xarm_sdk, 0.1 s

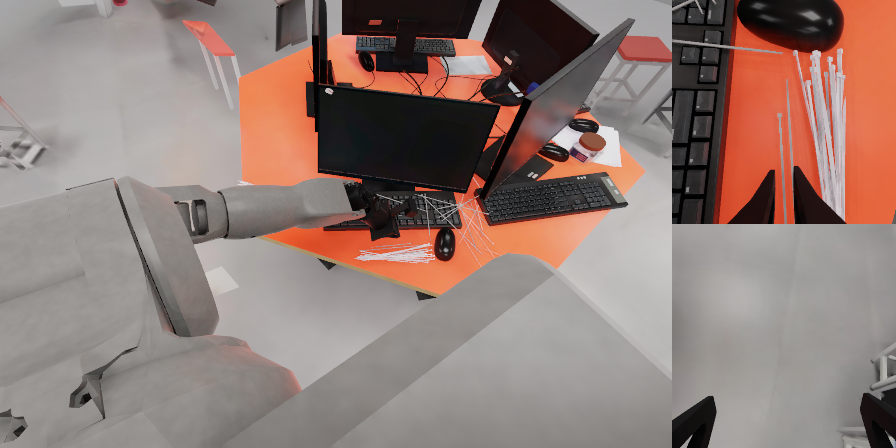R 594 -289 151, 78 -8 -63, 0 -99 13, 89. L 493 413 70, 52 -30 -80, -50 -87 1, 11. Base. Head 58 58. Camera 80 82 875, 30 47 -83, 84 -54 0
right.set_servo_cartesian([594.1, -289.3, 151.4, 168.4, -50.3, 9.1])
right.set_gripper_position(844)
left.set_servo_cartesian([492.8, 412.5, 70.2, 179.6, -37.0, -29.6])
left.set_gripper_position(107)
base.move(0.0, 0.0, 0.0)
head.move(58.4, 57.5)

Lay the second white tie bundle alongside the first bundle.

right.set_servo_cartesian([594.1, -289.3, 151.1, 168.5, -50.4, 9.0])
right.set_gripper_position(843)
left.set_servo_cartesian([468.2, 455.1, 88.4, 180.5, -36.1, -33.3])
left.set_gripper_position(105)
